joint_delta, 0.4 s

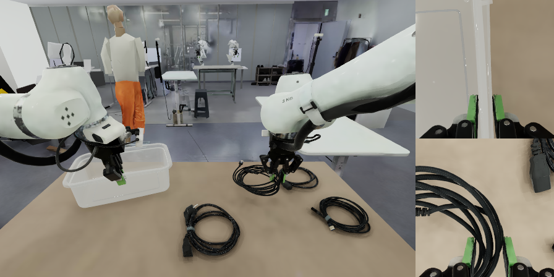R joints 10 10 4 -114 -1 123 15, 571 -271 93, 1 0 -100, 1 -100 0, 27. L joints -30 -6 14 -129 -5 134 62, 524 244 126, 13 -14 -98, -95 -30 -9, 15. Camera 25 -32 507, 90 0 -43, 0 -100 0

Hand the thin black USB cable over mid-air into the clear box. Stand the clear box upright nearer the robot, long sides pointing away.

R535466520492503470606473 L511442475455550500336485
